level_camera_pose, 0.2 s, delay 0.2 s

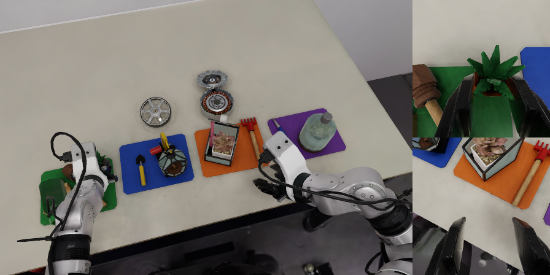R 130 608 242, -47 73 50, 77 7 64, 52. L -266 678 299, -17 65 74, 97 -1 23, 30. Camera 712, 0 88 48, 100 0 0
R532652310453573550577507564052 L434670325483565574597499523030

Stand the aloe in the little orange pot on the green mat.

R532652310452573549577507564052 L432672325482565574597501524000
